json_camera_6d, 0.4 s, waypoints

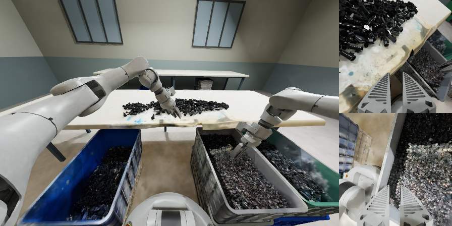R 409 265 593, -29 84 46, 91 10 41, 31. L 59 25 692, 49 63 61, 73 9 -68, 36. Base. Camera 463, 3 -85 -52
{"right": {"position": [0.409, 0.265, 0.593], "rotation": [-0.301, -0.534, 0.790, 0.907, 0.095, 0.410], "gripper": 0.031}, "left": {"position": [0.059, 0.025, 0.692], "rotation": [0.477, -0.775, 0.414, 0.731, 0.088, -0.677], "gripper": 0.036}, "base": [0.000, 0.000, 0.000]}

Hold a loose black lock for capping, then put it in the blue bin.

{"right": {"position": [0.409, 0.265, 0.593], "rotation": [-0.301, -0.534, 0.790, 0.907, 0.095, 0.410], "gripper": 0.030}, "left": {"position": [0.059, 0.025, 0.692], "rotation": [0.477, -0.775, 0.414, 0.732, 0.089, -0.676], "gripper": 0.036}, "base": [0.020, -0.001, -0.001]}
